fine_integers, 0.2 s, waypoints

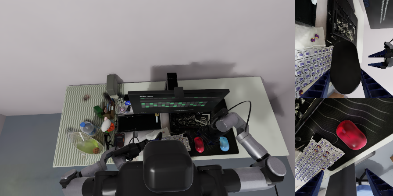R 222 -327 151, -10 19 -98, -66 -74 -8, 77. L 238 -16 137, 41 -83 -39, 7 -40 92, 53. Camera 59 27 1268, 40 0 -92, -5 -100 -2
22189,-32719,15129,-27957,10511,2498,7679,23818,-1650,13660,19586,3449,3743,5303

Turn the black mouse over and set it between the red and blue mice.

22633,-32529,15917,-27207,11752,2792,7699,23944,-3746,13991,18981,4489,2302,1268
